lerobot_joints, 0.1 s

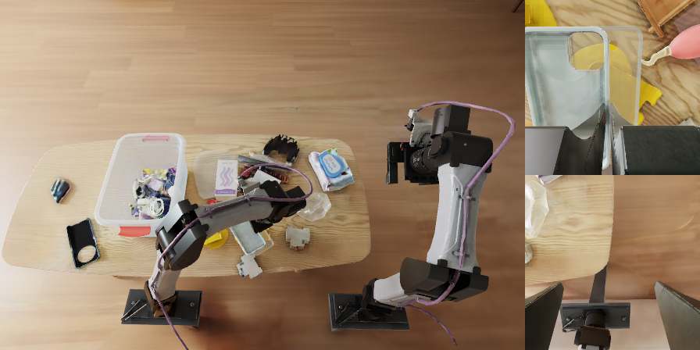R joints -12 86 110 -87 -5 -11, 278 -360 302, 45 0 -89, -1 -100 0, 87. L joints -58 116 94 -77 -30 -92, 231 41 86, 35 37 -86, 55 -83 -13, 4. Camera -129 11 961, 53 1 -85, 2 -100 0
{"right_j1.pos": -12.2, "right_j2.pos": 86.3, "right_j3.pos": 109.7, "right_j4.pos": -86.8, "right_j5.pos": -5.3, "right_j6.pos": -10.7, "right_grip.pos": 100, "left_j1.pos": -57.7, "left_j2.pos": 115.7, "left_j3.pos": 94.0, "left_j4.pos": -76.6, "left_j5.pos": -29.6, "left_j6.pos": -91.6, "left_grip.pos": 4}

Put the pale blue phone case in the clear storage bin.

{"right_j1.pos": -12.2, "right_j2.pos": 86.3, "right_j3.pos": 109.7, "right_j4.pos": -86.8, "right_j5.pos": -5.3, "right_j6.pos": -10.7, "right_grip.pos": 100, "left_j1.pos": -56.9, "left_j2.pos": 113.5, "left_j3.pos": 96.2, "left_j4.pos": -77.6, "left_j5.pos": -29.9, "left_j6.pos": -90.2, "left_grip.pos": 0}
